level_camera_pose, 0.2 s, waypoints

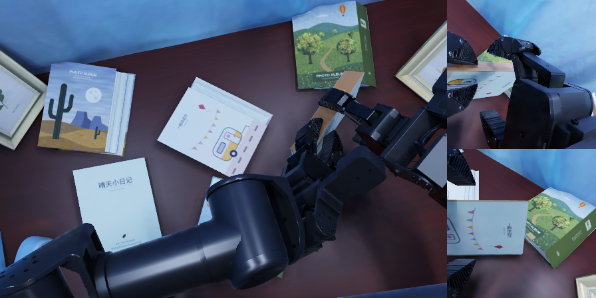R 205 820 211, -34 84 43, 69 53 -50, 95. L 170 799 178, 28 62 73, 76 31 -56, 25. Camera 950, 0 98 18, 100 0 0
R551705303466584543569553450095 L542700294528562573576531444025

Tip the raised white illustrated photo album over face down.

R548712307466584543568554450095 L542700294528563573576531443000
